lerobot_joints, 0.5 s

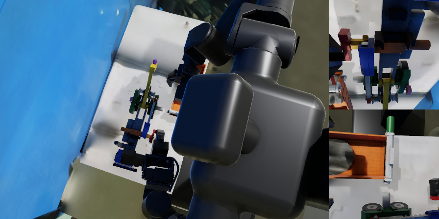R joints 4 -72 53 -149 13 60 40, 146 -201 73, -1 23 -97, 100 5 0, 96. L joints 25 29 -24 -123 84 44 31, 178 -6 51, 21 -67 -71, 2 -72 69, 14. Camera 124 99 1150, 6 -18 -98, -95 -32 0
{"right_j1.pos": 4.4, "right_j2.pos": -72.1, "right_j3.pos": 52.9, "right_j4.pos": -149.5, "right_j5.pos": 12.6, "right_j6.pos": 59.8, "right_j7.pos": 40.2, "right_grip.pos": 90, "left_j1.pos": 24.8, "left_j2.pos": 28.8, "left_j3.pos": -24.1, "left_j4.pos": -123.4, "left_j5.pos": 83.7, "left_j6.pos": 44.4, "left_j7.pos": 30.7, "left_grip.pos": 13}

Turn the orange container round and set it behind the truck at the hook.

{"right_j1.pos": 7.6, "right_j2.pos": -70.0, "right_j3.pos": 54.9, "right_j4.pos": -147.5, "right_j5.pos": 17.3, "right_j6.pos": 62.6, "right_j7.pos": 38.3, "right_grip.pos": 90, "left_j1.pos": 24.8, "left_j2.pos": 28.8, "left_j3.pos": -24.1, "left_j4.pos": -123.4, "left_j5.pos": 83.7, "left_j6.pos": 44.4, "left_j7.pos": 30.7, "left_grip.pos": 0}
